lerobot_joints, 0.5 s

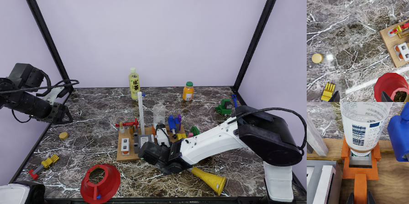R joints 76 116 64 -9 52 53, 244 -34 46, 83 7 -55, 9 -100 2, 16. L joints -11 62 69 -68 8 4, 238 332 224, 43 -22 -88, -30 -95 9, 54. Camera -171 -6 653, 76 1 -65, 0 -100 -1
{"right_j1.pos": 75.7, "right_j2.pos": 116.0, "right_j3.pos": 64.3, "right_j4.pos": -9.5, "right_j5.pos": 51.8, "right_j6.pos": 52.6, "right_grip.pos": 17, "left_j1.pos": -10.5, "left_j2.pos": 62.3, "left_j3.pos": 68.9, "left_j4.pos": -68.5, "left_j5.pos": 7.7, "left_j6.pos": 4.3, "left_grip.pos": 56}

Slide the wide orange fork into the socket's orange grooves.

{"right_j1.pos": 74.1, "right_j2.pos": 116.5, "right_j3.pos": 64.4, "right_j4.pos": -6.9, "right_j5.pos": 51.1, "right_j6.pos": 50.1, "right_grip.pos": 0, "left_j1.pos": -10.5, "left_j2.pos": 62.3, "left_j3.pos": 68.9, "left_j4.pos": -68.5, "left_j5.pos": 7.7, "left_j6.pos": 4.3, "left_grip.pos": 56}
